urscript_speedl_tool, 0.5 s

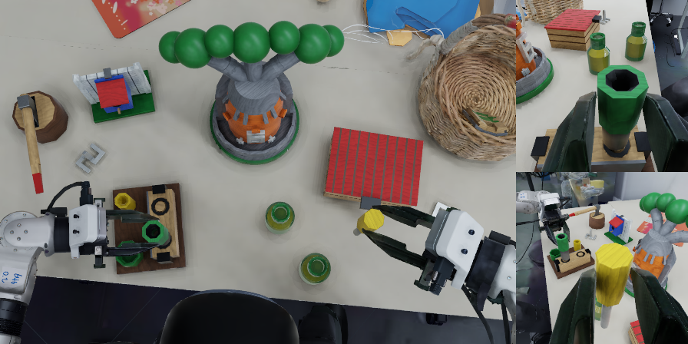R 131 631 97, -87 26 42, 43 -1 90, 23. L -149 799 110, 97 25 7, 7 0 -100, 30. Camera 917, 0 97 24, 100 0 0

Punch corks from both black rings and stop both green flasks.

speedl(in_tool([-0.002, 0.000, 0.000, 0.00, 0.00, 0.00]), a=5) # right
rq_move(230) # right
speedl(in_tool([0.000, -0.001, 0.000, 0.00, 0.00, 0.00]), a=5) # left
rq_move(203) # left
